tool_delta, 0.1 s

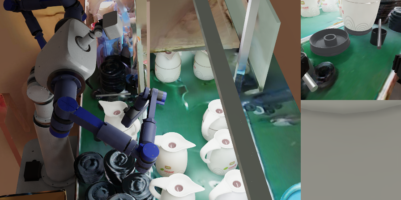R -101 1578 1400, -29 93 21, 58 -1 81, 45. L -363 1648 1693, 69 31 -66, -69 0 -72, 81. Camera 1774, 0 71 70, 100 0 0

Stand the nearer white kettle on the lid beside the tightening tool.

R495500501500503501455 L500500500500500500501
